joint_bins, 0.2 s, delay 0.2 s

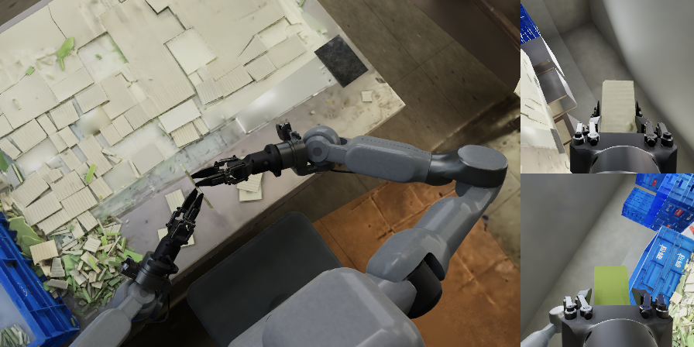R joints -51 27 -7 112 111 -19 -36, 411 -18 298, 30 94 18, 50 0 -86, 69. L joints 153 33 -73 -114 -135 -24 50, 386 -1 284, 40 -89 23, -49 1 87, 58. Camera 163 -12 1400, 16 -11 -98, -59 -81 0

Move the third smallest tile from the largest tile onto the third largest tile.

137 126 127 114 106 114 113 208 115 123 138 126 134 134 122 132
